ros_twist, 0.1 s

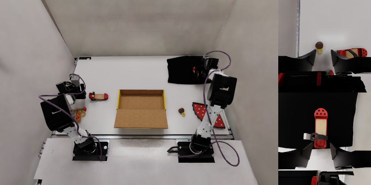R 507 -430 47, 67 -1 -74, -1 -100 0, 62. L 367 442 58, 81 2 -59, 0 -100 -3, 59. Camera -209 2 946, 54 2 -84, 1 -100 -2

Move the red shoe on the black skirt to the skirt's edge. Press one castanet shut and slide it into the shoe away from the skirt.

right_twist: {linear: {x: 0.000, y: 0.000, z: 0.000}, angular: {x: 0.00, y: 0.00, z: 0.00}}
right_gripper: {position: 0.062}
left_twist: {linear: {x: -0.003, y: 0.006, z: -0.028}, angular: {x: -0.05, y: 0.05, z: 0.02}}
left_gripper: {position: 0.058}
